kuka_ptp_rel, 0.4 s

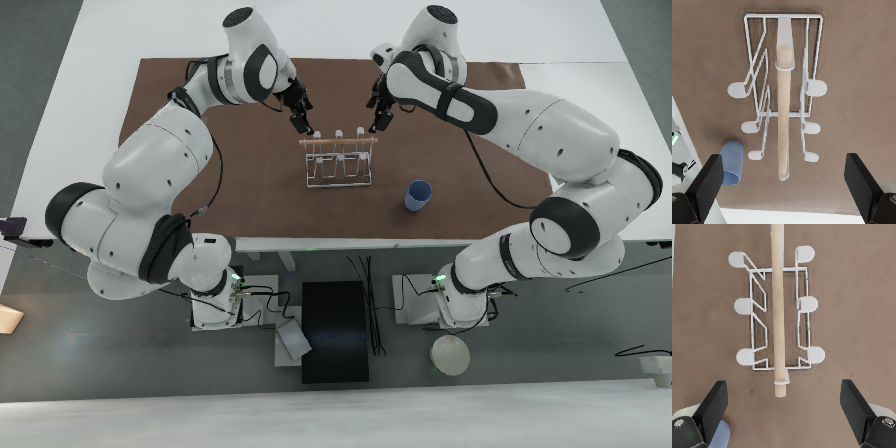R joints 21 -17 8 -125 20 117 -67, 399 -89 268, -2 33 -94, 100 2 -2, 88. L joints 0 -24 -31 -125 -35 112 -108, 388 84 275, 0 -38 -92, 100 6 -2, 88. Camera -239 26 1065, 36 -1 -93, -1 -100 1

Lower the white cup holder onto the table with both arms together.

R: PTP_REL {A1 -0.35, A2 -1.05, A3 -0.96, A4 -0.32, A5 -0.15, A6 -0.93, A7 -1.29}
L: PTP_REL {A1 -0.03, A2 -1.39, A3 1.55, A4 -0.65, A5 0.12, A6 -1.17, A7 1.06}
